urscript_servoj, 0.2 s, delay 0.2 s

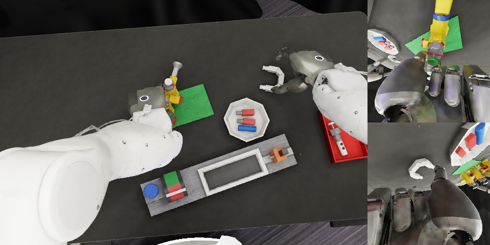R joints 95 -34 -62 57 -41 -20 8, 581 -294 44, 10 32 -94, -96 29 0, 80, tips -60 -52 202, -58 -145 199, -28 -76 99, -8 -78 92, 10 -84 81. L joints 108 7 -66 81 -12 -33 -33, 515 32 70, 9 -14 -99, 90 43 2, 29, tips -44 81 199, -43 121 200, -19 77 101, 2 79 94, 19 86 84. Camera 241 7 956, 25 -2 -97, -10 -100 0
servoj([1.6606, -0.5961, -1.0810, 1.0006, -0.7108, -0.3457, 0.1462]) # right
rq_move(40) # right
set_thumb([-0.060, -0.052, 0.202]) # right
set_index([-0.058, -0.145, 0.199]) # right
set_middle([-0.028, -0.076, 0.099]) # right
set_ring([-0.008, -0.078, 0.092]) # right
set_little([0.010, -0.084, 0.081]) # right
servoj([1.8766, 0.1148, -1.1449, 1.4149, -0.2087, -0.5769, -0.5830]) # left
rq_move(177) # left
set_thumb([-0.044, 0.081, 0.199]) # left
set_index([-0.043, 0.121, 0.200]) # left
set_middle([-0.019, 0.077, 0.101]) # left
set_ring([0.002, 0.079, 0.094]) # left
set_little([0.019, 0.086, 0.084]) # left

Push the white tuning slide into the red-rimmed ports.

servoj([1.5452, -0.5604, -1.0412, 0.8915, -0.7003, -0.3579, 0.1753]) # right
rq_move(33) # right
set_thumb([-0.060, -0.053, 0.202]) # right
rq_move(255) # left
